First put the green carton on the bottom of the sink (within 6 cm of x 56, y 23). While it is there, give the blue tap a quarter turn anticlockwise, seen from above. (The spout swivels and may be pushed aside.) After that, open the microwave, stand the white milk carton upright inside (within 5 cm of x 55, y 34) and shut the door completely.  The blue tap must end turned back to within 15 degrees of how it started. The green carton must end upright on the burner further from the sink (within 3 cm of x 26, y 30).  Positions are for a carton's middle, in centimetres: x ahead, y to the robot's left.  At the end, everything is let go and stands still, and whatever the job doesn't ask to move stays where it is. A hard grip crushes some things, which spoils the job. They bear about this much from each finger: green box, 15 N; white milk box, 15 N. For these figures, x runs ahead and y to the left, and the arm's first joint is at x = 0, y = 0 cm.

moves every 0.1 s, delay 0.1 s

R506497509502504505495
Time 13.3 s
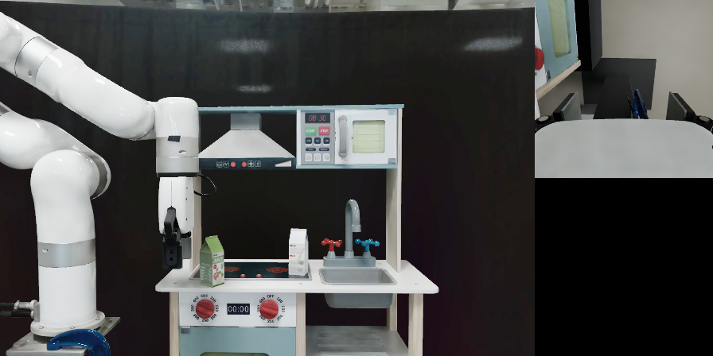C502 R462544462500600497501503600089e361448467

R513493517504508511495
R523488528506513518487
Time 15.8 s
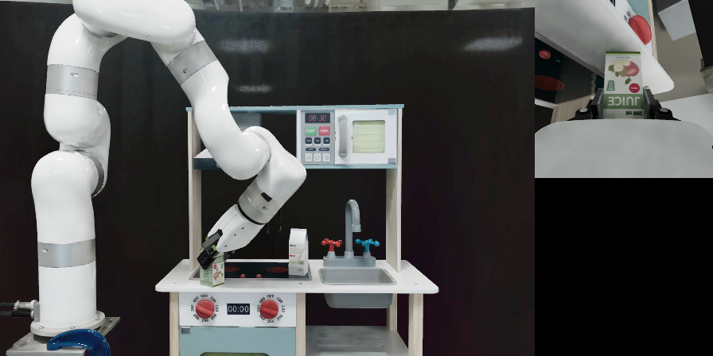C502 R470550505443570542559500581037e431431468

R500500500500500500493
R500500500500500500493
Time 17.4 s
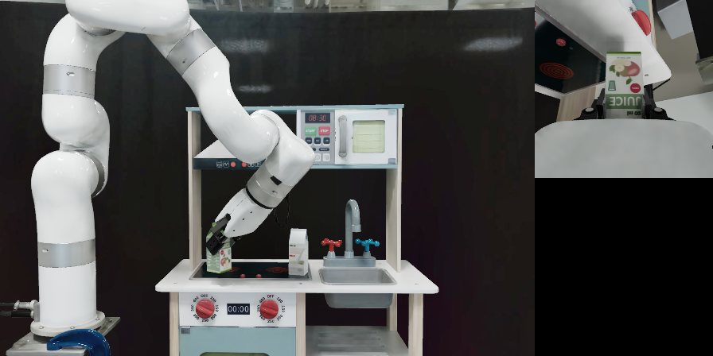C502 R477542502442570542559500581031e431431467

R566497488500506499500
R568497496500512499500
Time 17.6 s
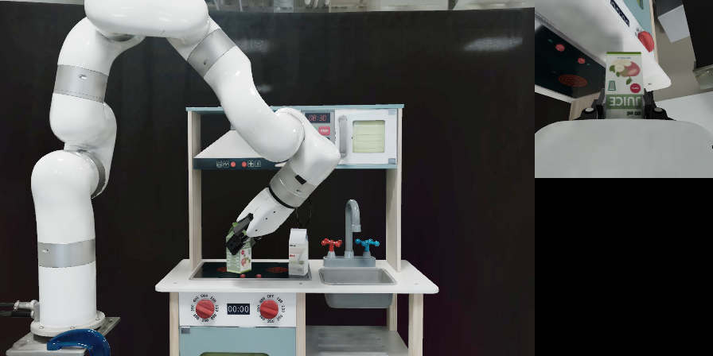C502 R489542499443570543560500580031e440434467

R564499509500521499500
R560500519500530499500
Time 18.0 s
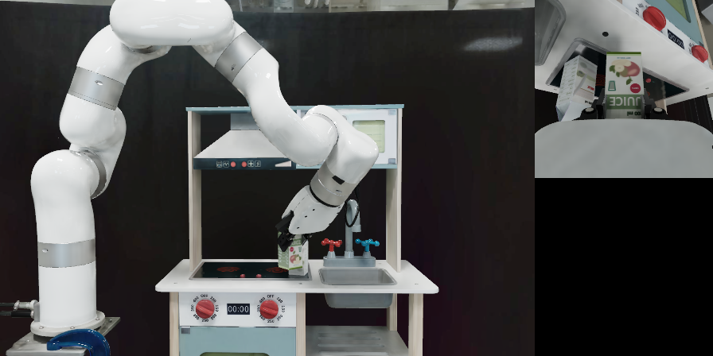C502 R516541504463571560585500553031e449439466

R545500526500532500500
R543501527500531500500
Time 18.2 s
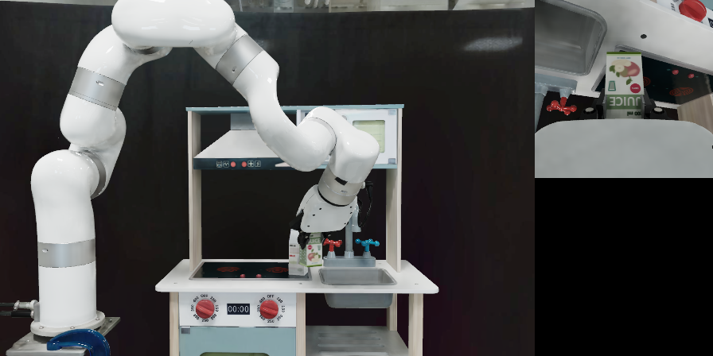C502 R530541511485571569598500522031e450439467

R542506528500530500500
R541511528500529501500
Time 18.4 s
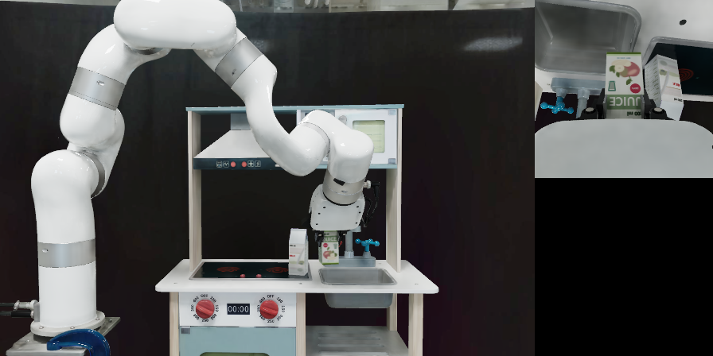C502 R538541515498571571600499503031e450439468

R522528519500516501500
R506542511500504500500
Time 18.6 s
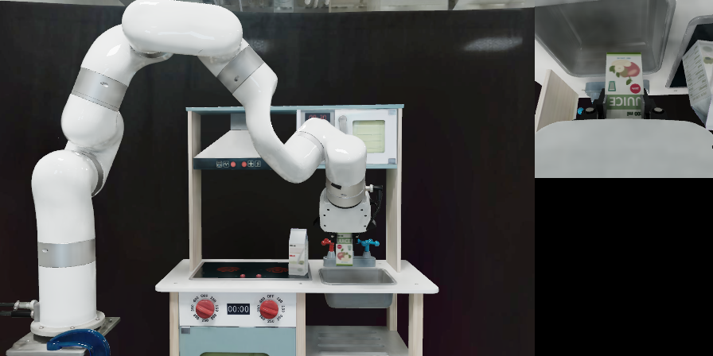C502 R546544519512571570599499484031e452440470

R501545502
R499540502
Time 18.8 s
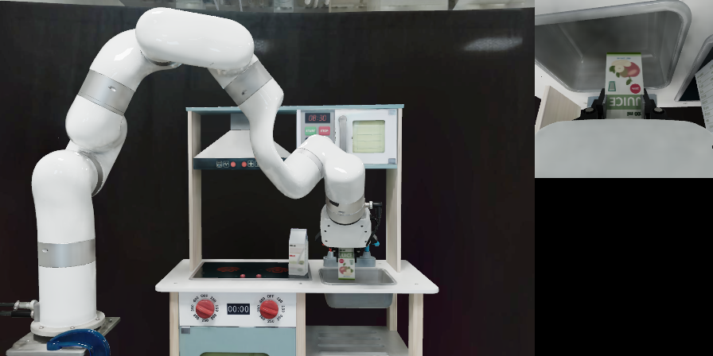C502 R547554521513571569598499482031e456444471

R500527501
R499516501
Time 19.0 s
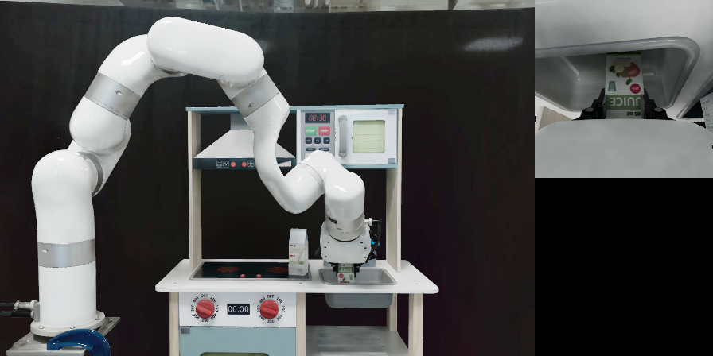C502 R547561521513571569598500482031e460447471

R501506501
R501502500
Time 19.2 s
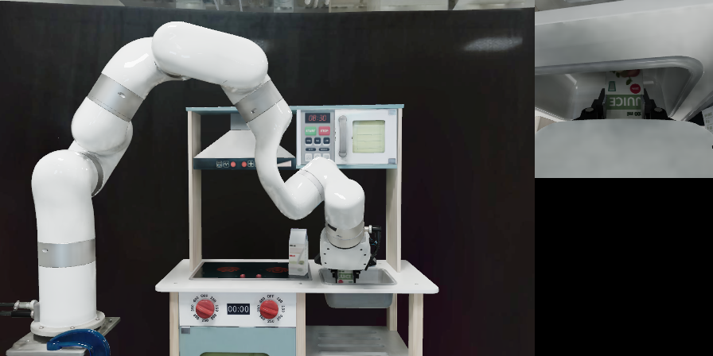C502 R547564521513571569598500482031e461448471

R501500500500500500523
R500500500500500500523
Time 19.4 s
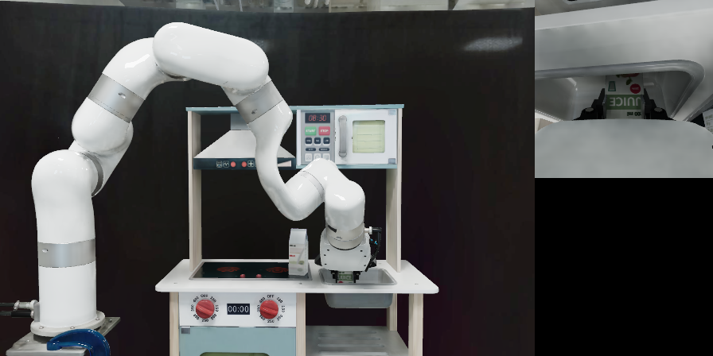C502 R547564521513571569598500482034e462448471

R500500501500500500516
hold
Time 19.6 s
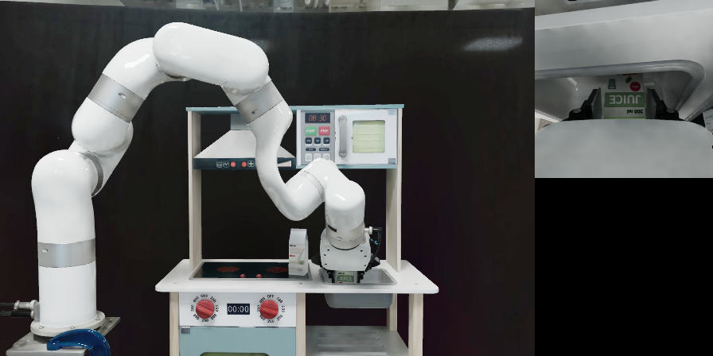C502 R547564521513571569598500482052e462448471

hold
hold
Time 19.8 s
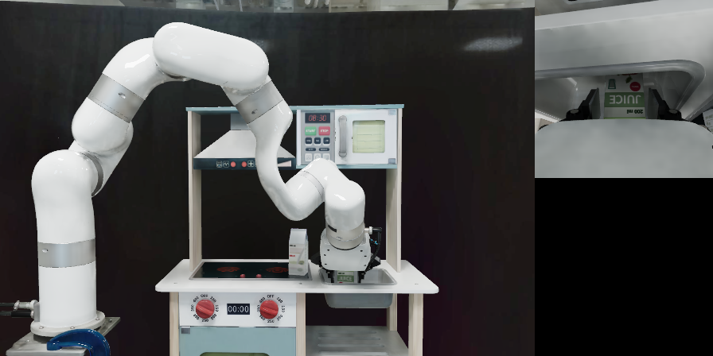C502 R547564521513571569598500482052e461448471

R500490498
R500479496
R502460492508501498500
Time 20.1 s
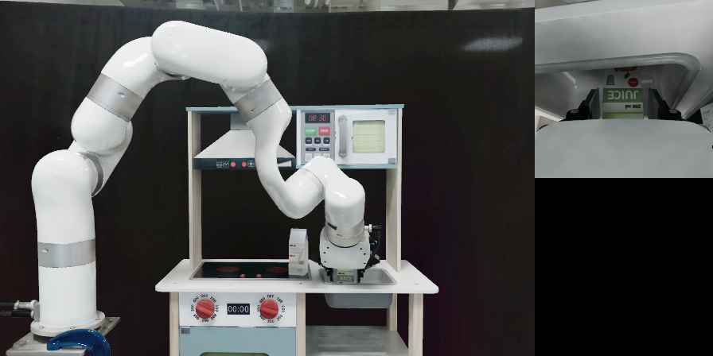C502 R546561521512571569598500482052e460447471

R501447490516502496500
R511460494523504495493
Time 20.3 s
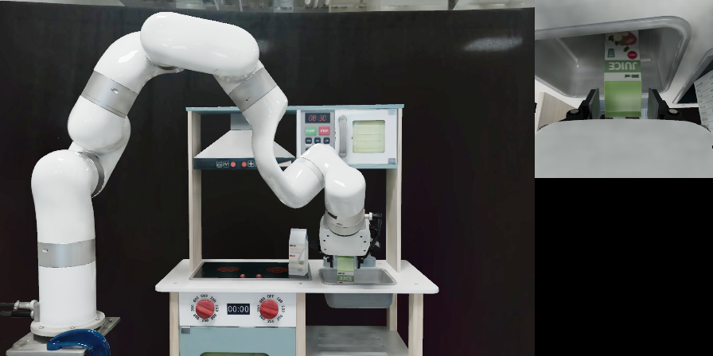C502 R547548519515561578598500481052e457444467

R518476505528503494493
R520498514524503496487
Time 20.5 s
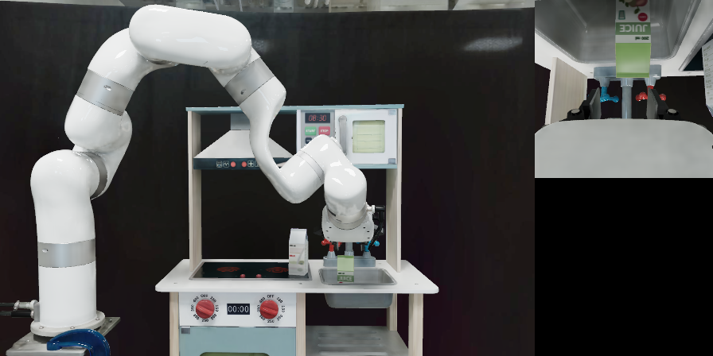C502 R549543520519547586598499479049e457444465

R524507521520503496487
R515508529512501498487
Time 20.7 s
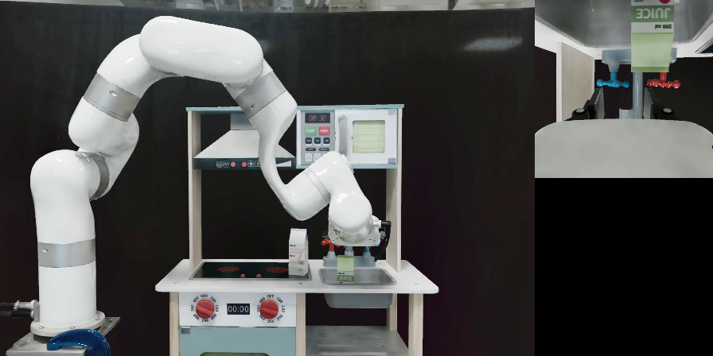C502 R555543525523527594597499476039e464451462

R510508528503500500491
R507503531501499500495
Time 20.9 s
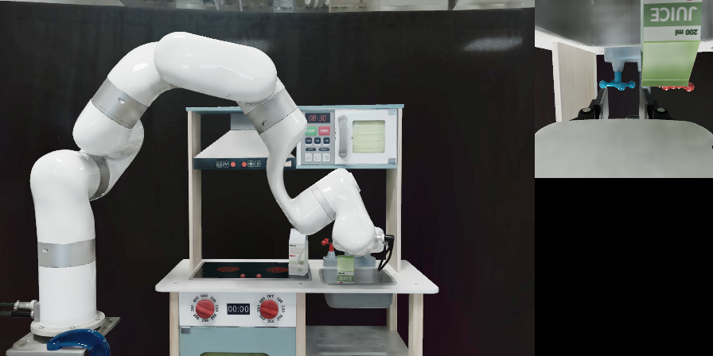C502 R557545529524525594597500476033e467454462

R506504531
R506505527
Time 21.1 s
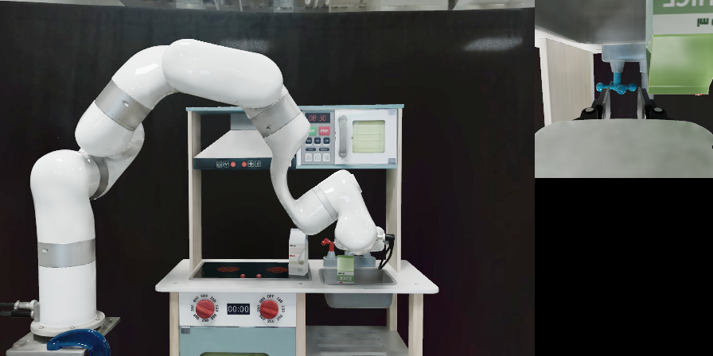C502 R559546535523524594597500476030e469456464

R505504525
R503502514
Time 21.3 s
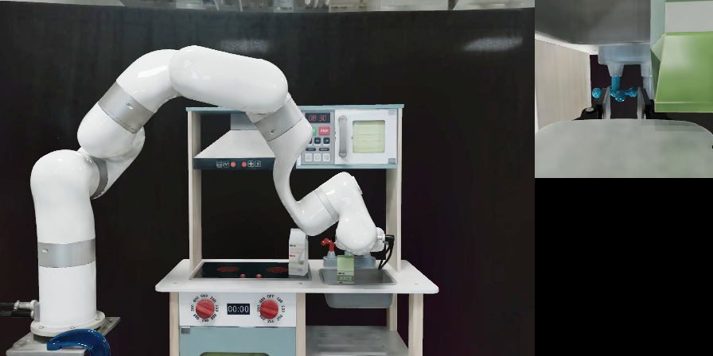C502 R560547541523524594597500476030e471458466

R500500505
hold
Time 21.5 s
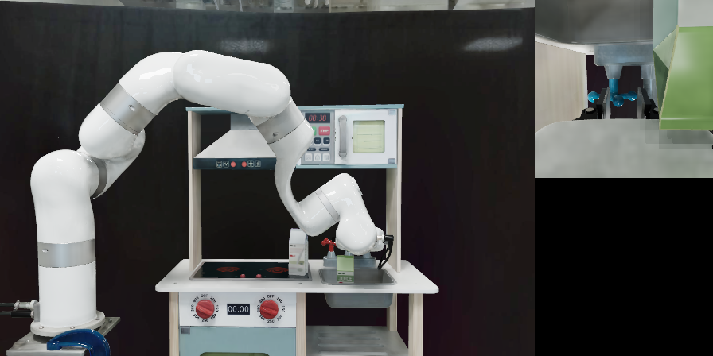C502 R560547543523524594597501476030e471458467

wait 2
R505500499500500500493
R510500498500500500493
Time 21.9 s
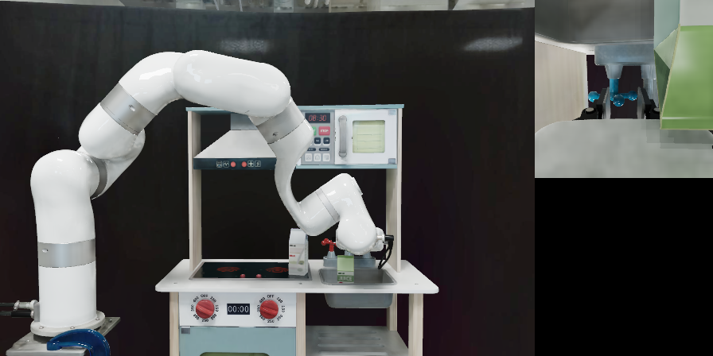C502 R560547543523524594597501476029e471459467

R512500498500500499490
R512499498500500499493
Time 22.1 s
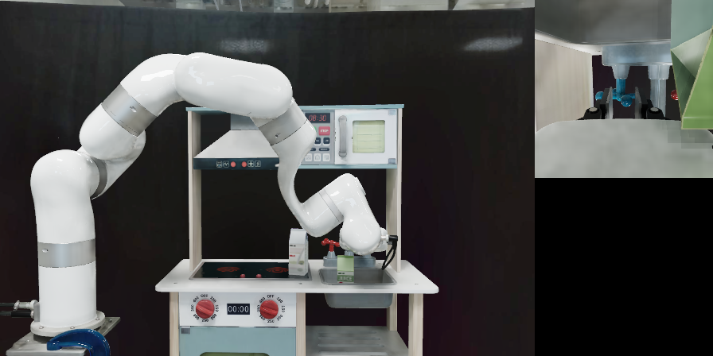C502 R563547542523524594597500476024e472460467

R512499499
R512499500
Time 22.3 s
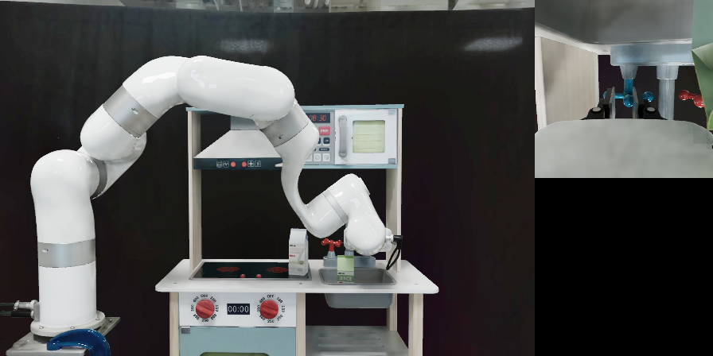C502 R565547542523524594597500476019e473461467

R510500502
R509500503
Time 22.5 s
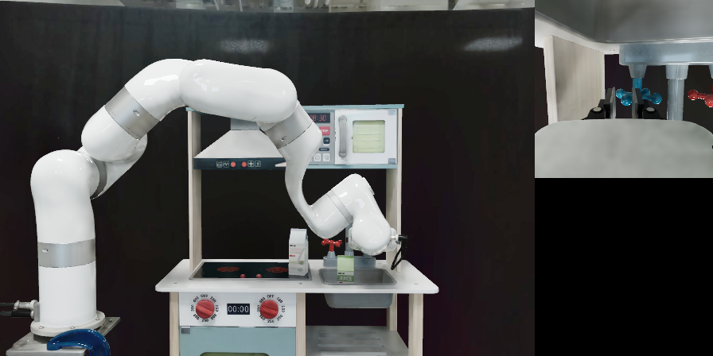C502 R568547542523524594597500476019e474463467

R507500504
R506500505
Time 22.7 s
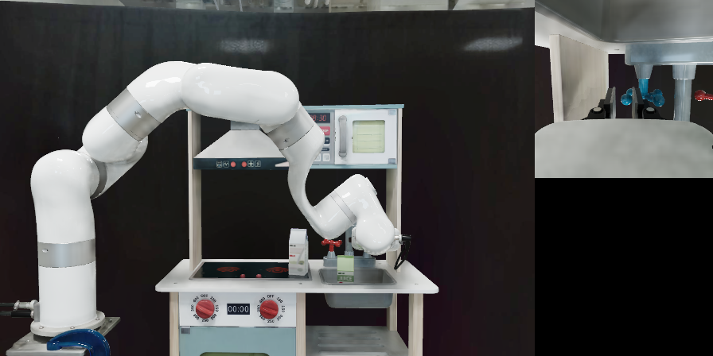C502 R569547542523524594597500476019e475464467

R503500504
hold
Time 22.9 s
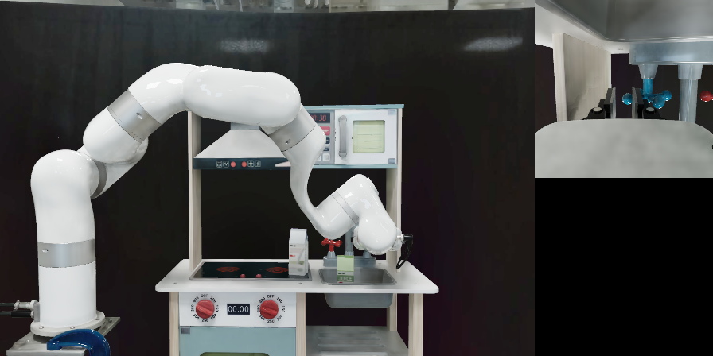C502 R570547543523524594597500476019e475464468

hold
hold
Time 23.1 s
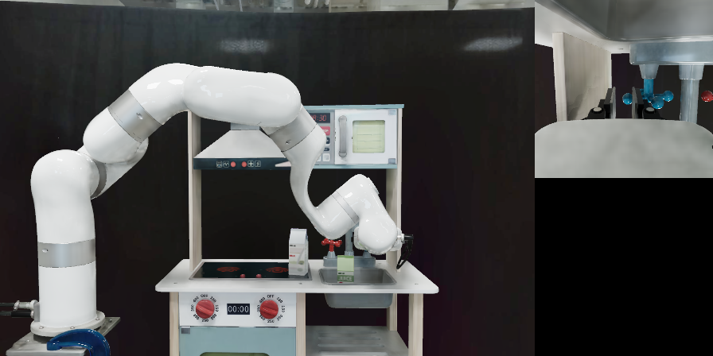C502 R570547543523524594597500476019e475465468

R498500496500500500510
R495500492500500500510
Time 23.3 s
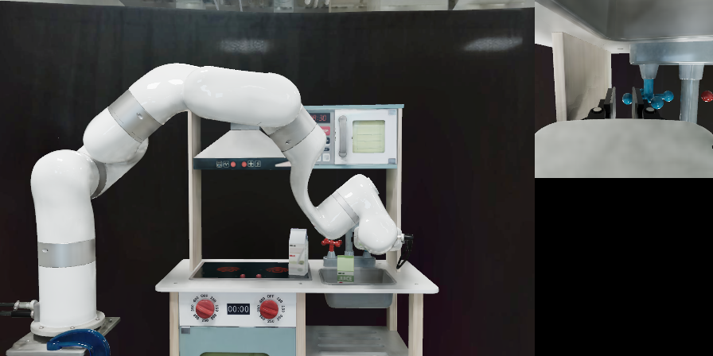C502 R570547543523524594597500476020e475464468

R492500495500500500513
R489500500500500500508
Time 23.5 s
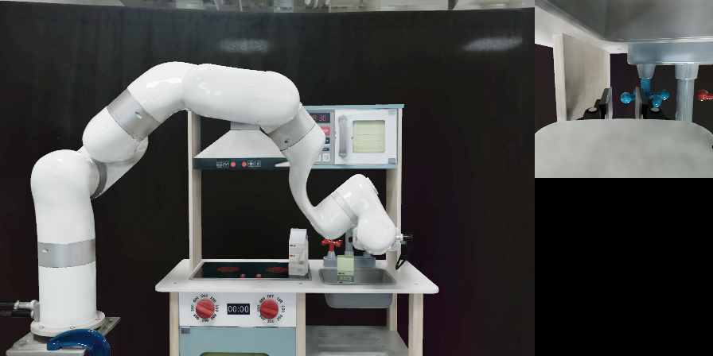C502 R569547542523524594597500476028e475464467

R488500504500500500505
R489500504
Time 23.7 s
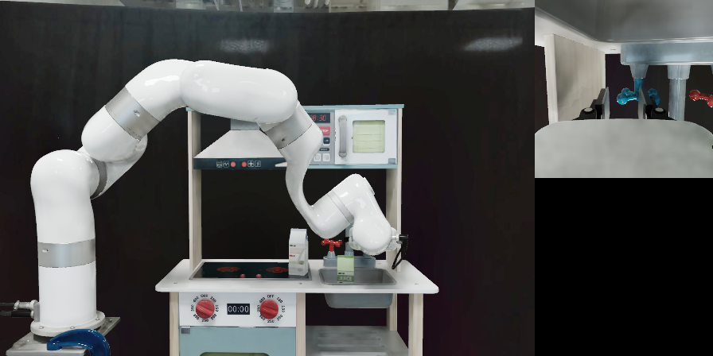C502 R566547542523524594597499476033e474462467

R489500502
R489500501
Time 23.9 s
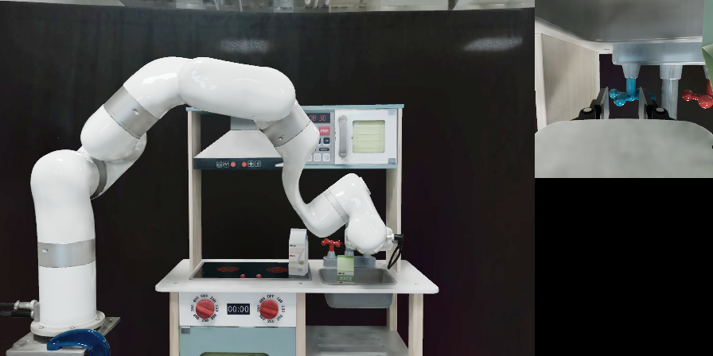C502 R565547543523524594597499476034e473461467

R490501499500500501493
R491500498500500501493
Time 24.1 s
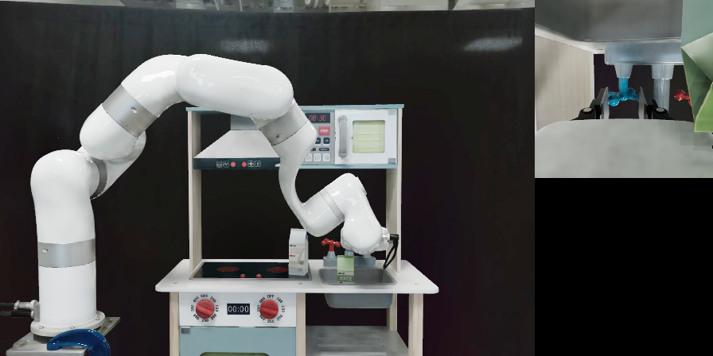C502 R562547543523524594597500476032e472459467

R492500498500500500494
R492500499
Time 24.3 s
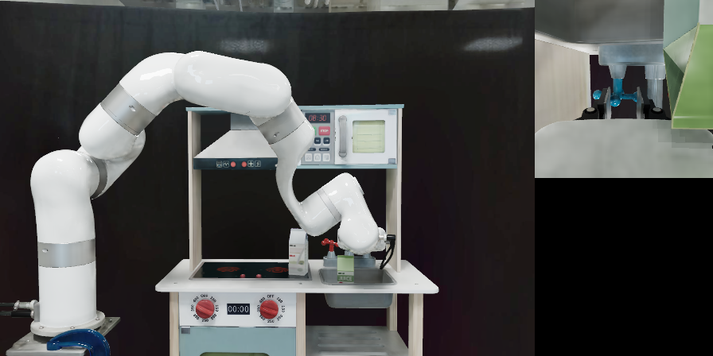C502 R561547543523524594597500476028e471459467

R495500500
R498500500
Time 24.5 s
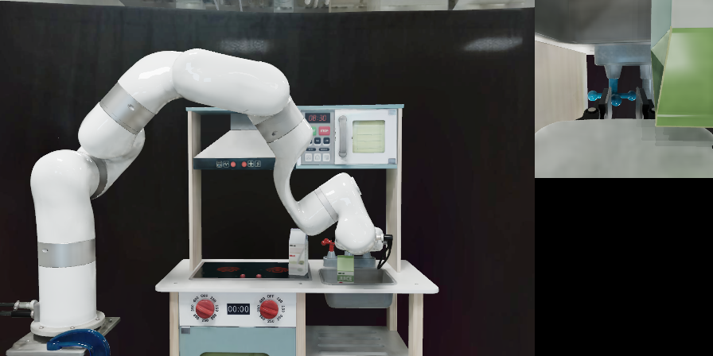C502 R559547542523524594597500476027e471458466

hold
hold
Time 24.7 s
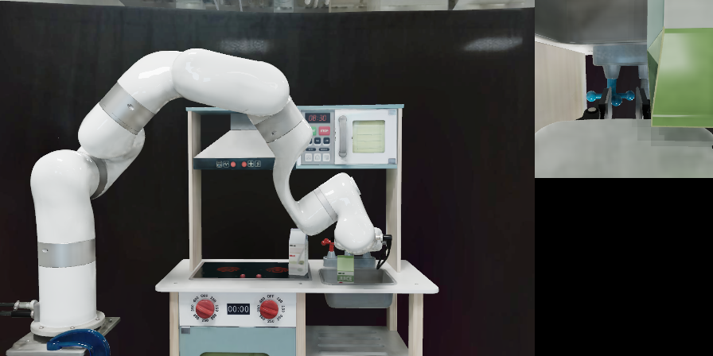C502 R559547542523524594597500476027e471458466

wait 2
R499497488
R497496476
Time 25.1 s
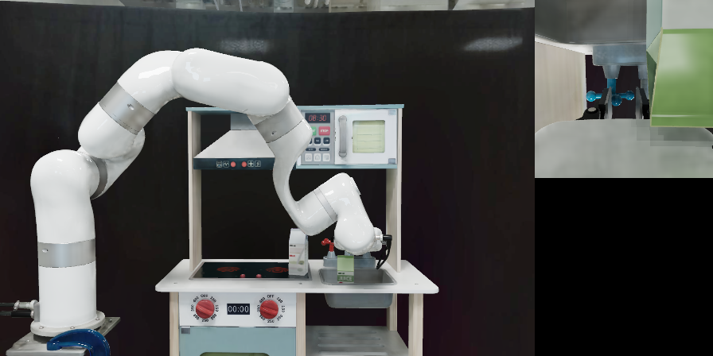C502 R559547542523524594597500477027e470457466

R494493458
R489491448
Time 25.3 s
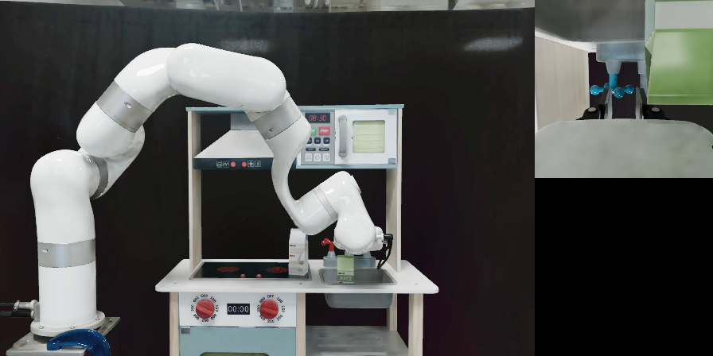C502 R557545534522524595597500477027e468455463

R487476454503506498500
R484462466508510496500
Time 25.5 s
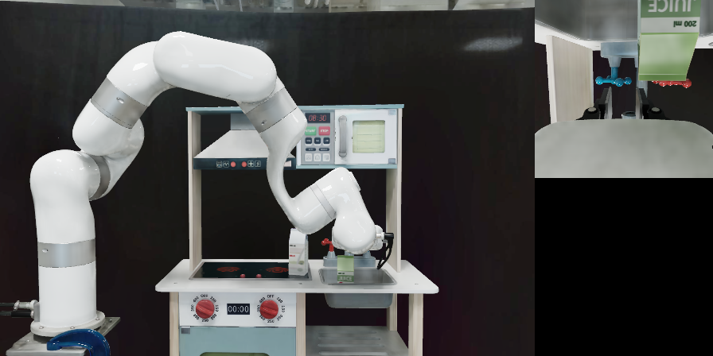C502 R556542525525523594597499475027e465452460

R479449486512512494500
R480444496513516492500
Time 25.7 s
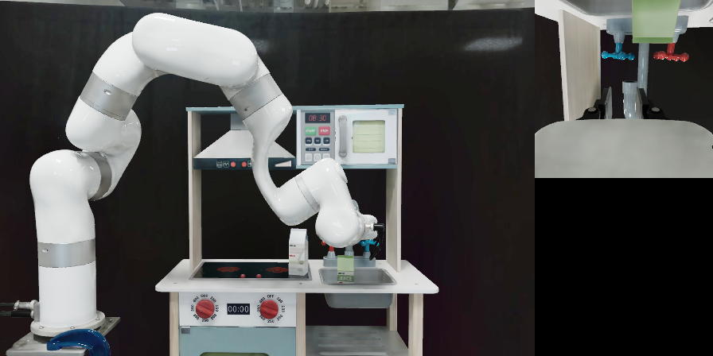C502 R553532519534514593594497466027e458446458

R476442503514515492500
R475442502514515492500
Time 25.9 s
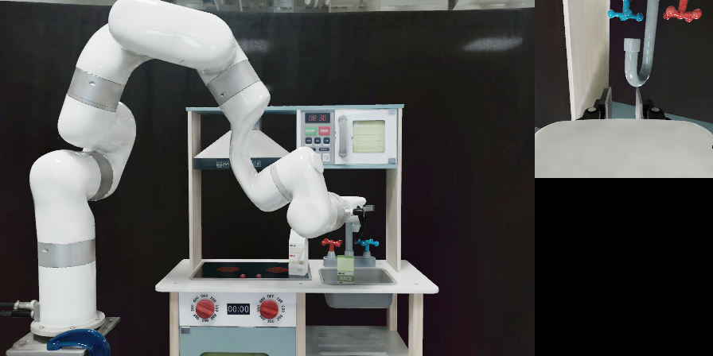C502 R548515519549497587587495451027e446438459

R476443501514516492500
R476443502514516491500
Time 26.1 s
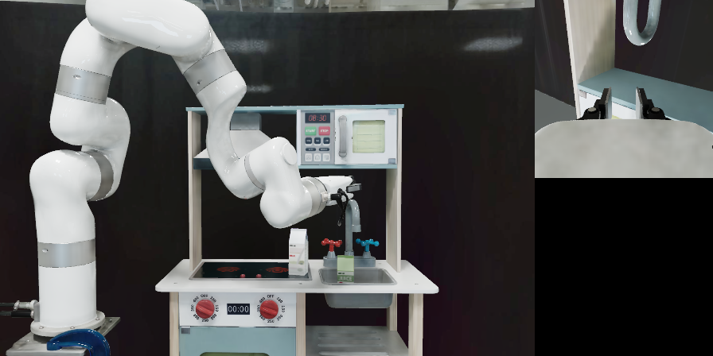C502 R545505518557487581581495442027e439434462

R478445505513515491500
R481446508513513492500
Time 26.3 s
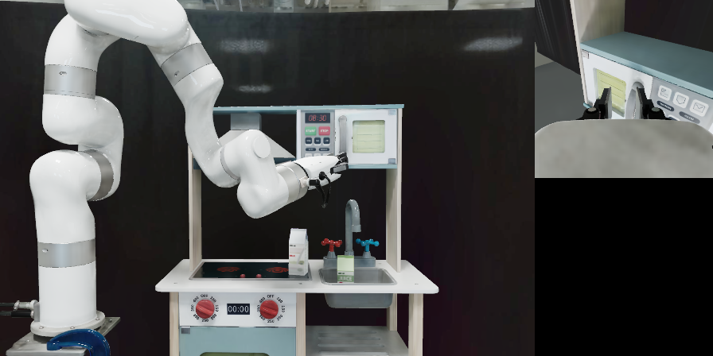C502 R542492518566474570572497431027e428430466

R499466516508507495500
R516486523502502498500
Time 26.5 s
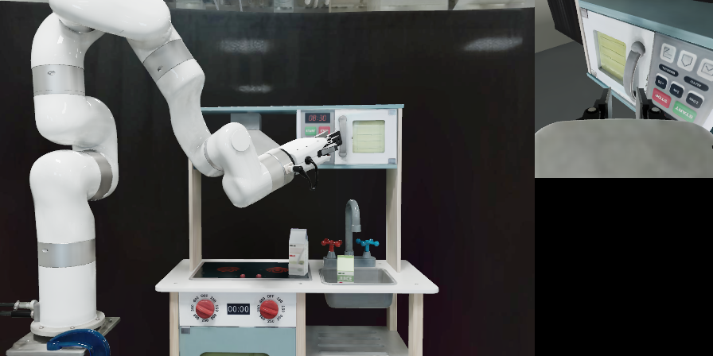C502 R540482519571465561565500424027e421429469

R520494515
R515496510
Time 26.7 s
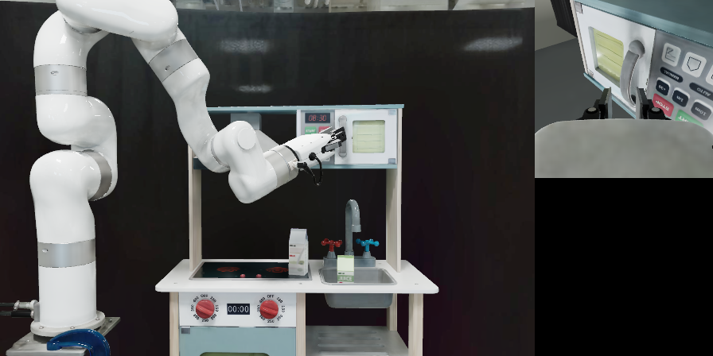C502 R543480523571463560564500423027e423429469

R508500503
R502499502
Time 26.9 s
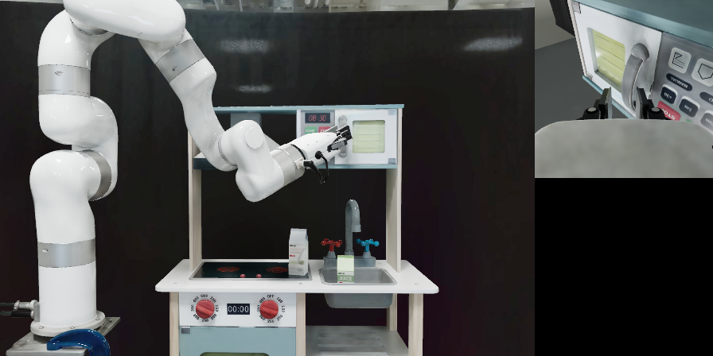C502 R546480524571463560564500423027e426430468

hold
hold
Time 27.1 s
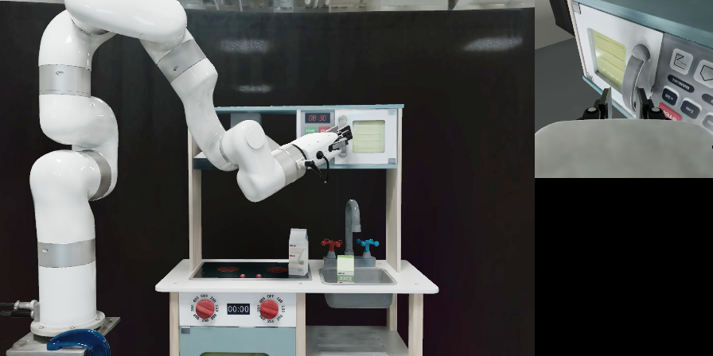C502 R546480525571463560564500424027e426430468

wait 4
R501500493500499500500
R503500486500497500500
R506500479500497500500
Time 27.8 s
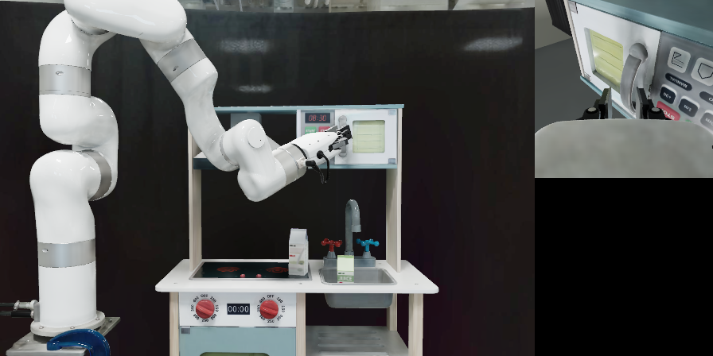C502 R546480524569463562567500425027e426430468

R508500476500497500500
R515500465501495500500
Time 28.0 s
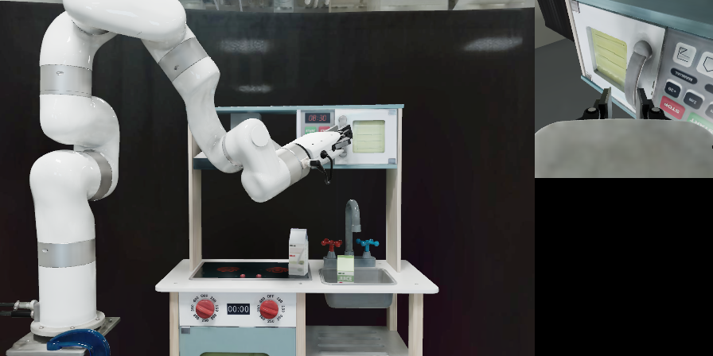C502 R546480521567463565570500428027e428430467

R520500460501492500500
R525501462500490500500
